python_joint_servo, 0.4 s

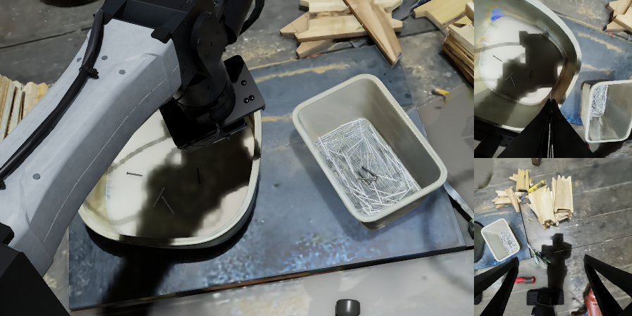R joints -13 75 95 -82 -7 -12, 272 -268 316, 48 2 -88, 2 -100 -1, 98. L joints -19 93 79 -67 -5 -46, 310 140 146, 17 4 -99, 46 -89 4, 3. Camera 0 0 719, 42 19 -89, 7 -98 -17
right.servo_j([-0.219, 1.309, 1.657, -1.433, -0.125, -0.202])
right.gripper.move(0.098)
left.servo_j([-0.329, 1.627, 1.376, -1.173, -0.089, -0.803])
left.gripper.move(0.003)

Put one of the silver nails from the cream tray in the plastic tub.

left.servo_j([-0.594, 2.018, 1.841, -1.397, -0.090, -1.508])
left.gripper.move(0.000)
